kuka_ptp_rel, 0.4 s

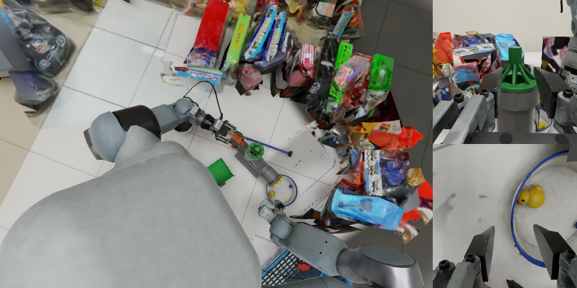R joints 21 68 -139 104 47 -18 24, 290 -208 68, 23 13 -96, 90 34 26, 41. L joints -89 70 145 -85 -31 -34 72, 285 107 287, 47 -87 12, -88 -48 0, 33. Camera 109 29 1191, 8 14 -99, 86 -51 0

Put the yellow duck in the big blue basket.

R: PTP_REL {A1 14.48, A2 3.98, A3 -2.04, A4 7.99, A5 -5.31, A6 3.86, A7 -15.15}
R: GRIP(41.5)
L: GRIP(33.6)
